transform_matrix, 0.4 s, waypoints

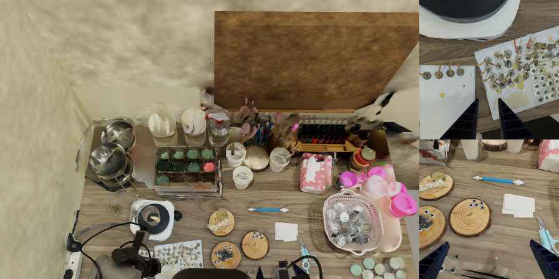R 236 -229 107, 79 10 -60, 16 -99 4, 103. L 245 182 52, 28 -19 -94, -13 -98 16, 27. Camera 67 -28 1336, 45 2 -89, 2 -100 -1
right matrix: 0.590 0.158 0.792 0.236 0.126 -0.987 0.104 -0.229 0.797 0.038 -0.602 0.107; gripper: 0.103
left matrix: 0.952 -0.133 0.275 0.245 -0.081 -0.978 -0.194 0.182 0.295 0.162 -0.942 0.052; gripper: 0.027

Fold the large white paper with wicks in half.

left matrix: 0.969 -0.123 0.215 0.245 -0.080 -0.977 -0.198 0.178 0.235 0.174 -0.956 0.046; gripper: 0.025
